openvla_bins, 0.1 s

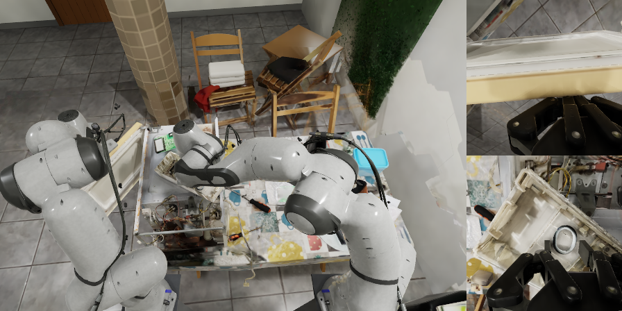R -139 110 1130, 5 59 81, -99 11 -2, 49. L -616 35 1246, -11 51 85, -55 68 -48, 0. Camera 1319, -1 -56 -83

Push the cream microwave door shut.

128 128 128 128 128 128 139 137 134 124 128 126 122 0
